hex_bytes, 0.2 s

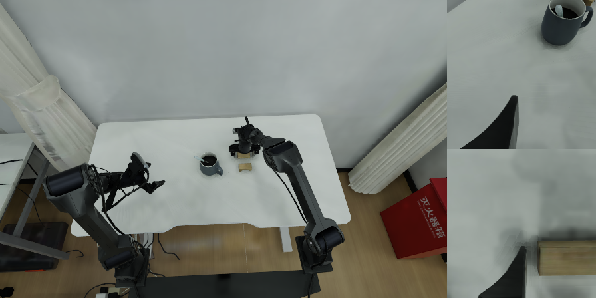R 87 1062 623, 1 99 12, 100 -1 5, 84. L -289 912 445, 58 66 48, 65 -1 -76, 99. Camera 1079, -1 85 52, 100 1 0

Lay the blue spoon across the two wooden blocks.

80B80477C800800800271800800800800800800003
